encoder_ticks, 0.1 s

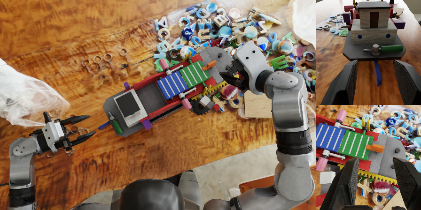R joints -133 -74 102 27 79 53 54, 363 -166 202, 51 50 -70, 71 -71 0, 39. L joints 15 66 35 -15 -59 16 -70, 226 187 106, 44 -87 -21, -89 -45 -2, 40. Camera 117 -2 846, 23 1 -97, 4 -100 0
539,1201,3212,2357,2948,2645,2663,39,2217,2803,2443,1880,1381,2225,1254,40

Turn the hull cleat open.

done
